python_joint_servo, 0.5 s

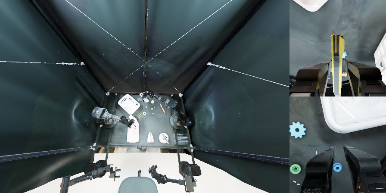R joints -35 33 -27 24 73 -80, 233 33 146, -22 37 -90, 76 64 8, 13. L joints -13 2 33 43 44 92, 18 73 107, 41 -40 -82, 70 71 0, 20. Camera -241 1 1259, 45 -1 -89, 1 -100 2
right.servo_j([-0.605, 0.574, -0.467, 0.423, 1.279, -1.388])
right.gripper.move(0.013)
left.servo_j([-0.219, 0.028, 0.583, 0.747, 0.762, 1.609])
left.gripper.move(0.020)

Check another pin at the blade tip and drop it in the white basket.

right.servo_j([-0.675, 0.605, -0.379, 0.378, 1.369, -1.829])
left.gripper.move(0.000)
